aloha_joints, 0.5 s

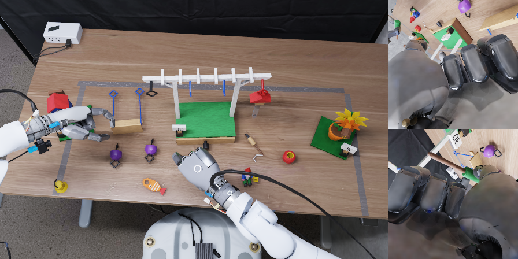R joints -60 -49 -48 -143 -88 -12 20, 373 76 189, 53 24 -81, -66 -48 -58, 12, tips -43 -156 231, -41 -175 232, -20 -146 137, 1 -146 132, 19 -154 122. L joints 70 63 -12 -92 -23 -23 -53, 438 296 238, -24 -78 -58, 96 -13 -23, 30, tips -35 150 232, -34 190 234, -8 146 136, 12 148 131, 31 153 121. Camera 26 25 1133, 43 2 -90, 5 -100 0
[1.230, 1.097, -0.218, -1.602, -0.394, -0.399, -0.924, 0.31, -0.035, 0.150, 0.232, -0.034, 0.190, 0.234, -0.008, 0.146, 0.136, 0.012, 0.148, 0.131, 0.031, 0.153, 0.121, -1.046, -0.854, -0.838, -2.494, -1.545, -0.207, 0.349, 0.13, -0.043, -0.156, 0.231, -0.041, -0.175, 0.232, -0.020, -0.146, 0.137, 0.001, -0.146, 0.132, 0.019, -0.154, 0.122]

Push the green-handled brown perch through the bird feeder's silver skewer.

[1.253, 0.937, -0.127, -1.601, -0.464, -0.395, -0.849, 0.32, -0.035, 0.150, 0.232, -0.034, 0.190, 0.234, -0.008, 0.146, 0.136, 0.012, 0.148, 0.131, 0.031, 0.153, 0.121, -1.229, -0.928, -0.805, -2.527, -1.779, -0.451, 0.212, 0.00, -0.043, -0.155, 0.231, -0.041, -0.174, 0.232, -0.020, -0.146, 0.137, 0.001, -0.146, 0.132, 0.019, -0.154, 0.122]
